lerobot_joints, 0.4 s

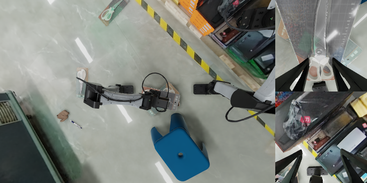R joints -13 78 98 -84 -6 -11, 278 -356 307, 44 0 -90, -1 -100 0, 98. L joints -101 87 53 -50 0 3, -53 43 66, -3 -12 -99, -97 24 0, 60. Camera 23 -4 853, -4 21 -98, -2 -98 -21
{"right_j1.pos": -13.0, "right_j2.pos": 78.0, "right_j3.pos": 97.5, "right_j4.pos": -83.8, "right_j5.pos": -5.8, "right_j6.pos": -11.0, "right_grip.pos": 100, "left_j1.pos": -101.4, "left_j2.pos": 86.9, "left_j3.pos": 53.3, "left_j4.pos": -49.5, "left_j5.pos": 0.2, "left_j6.pos": 2.7, "left_grip.pos": 61}

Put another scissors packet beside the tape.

{"right_j1.pos": -13.0, "right_j2.pos": 78.0, "right_j3.pos": 97.5, "right_j4.pos": -83.8, "right_j5.pos": -5.8, "right_j6.pos": -11.0, "right_grip.pos": 100, "left_j1.pos": -75.8, "left_j2.pos": 80.8, "left_j3.pos": 62.2, "left_j4.pos": -66.3, "left_j5.pos": 0.3, "left_j6.pos": 6.9, "left_grip.pos": 19}
